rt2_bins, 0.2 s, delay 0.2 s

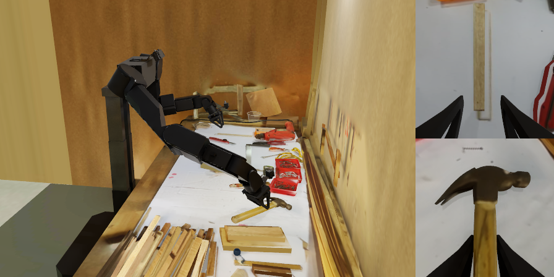R 601 -422 22, 44 20 -88, 66 -73 16, 28. L 358 449 61, 54 -6 -84, -10 -100 1, 45. Camera 539 -1823 807, -11 93 -34, 99 12 0

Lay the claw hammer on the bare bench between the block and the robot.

0 125 132 146 129 128 128 255 128 128 128 128 128 128 140
